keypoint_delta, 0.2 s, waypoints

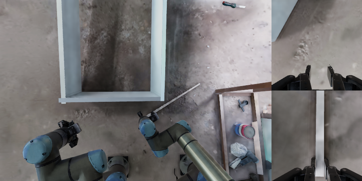R 111 980 -124, 4 100 2, 51 0 -86, 20. L -282 773 -154, 0 100 -1, 51 0 -86, 37. Camera 993, 6 100 8, 100 -6 0

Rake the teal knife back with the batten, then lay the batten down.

R502493501511499483491500516 L500500500498500504502500496
